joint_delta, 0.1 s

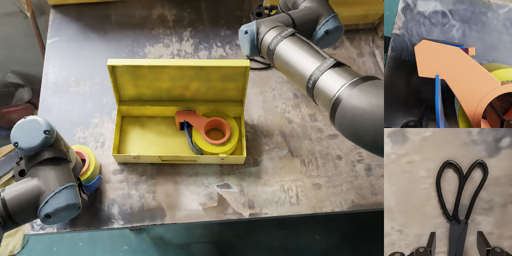R joints -79 -126 -84 -60 90 -60, 700 -303 47, 0 0 -100, 94 -33 0, 53. L joints -73 -89 -136 -44 90 -87, 391 286 44, 0 1 -100, 97 23 1, 71. Camera 83 23 957, 42 -4 -91, -13 -99 -1

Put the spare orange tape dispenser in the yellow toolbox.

R499493503504500508500 L500500500500500500499
